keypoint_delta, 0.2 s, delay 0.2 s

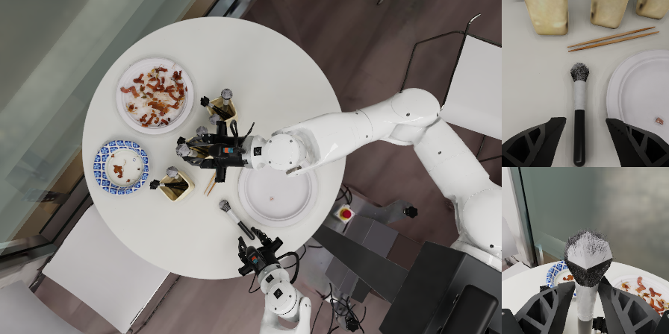R -163 811 86, -93 36 5, 3 -6 100, 18. L -13 1008 -148, -41 76 51, 75 -3 66, 35. Camera 1112, 0 100 6, 100 0 0

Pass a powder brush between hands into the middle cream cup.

R496500495499495527499495491 L502510499496506491503503496
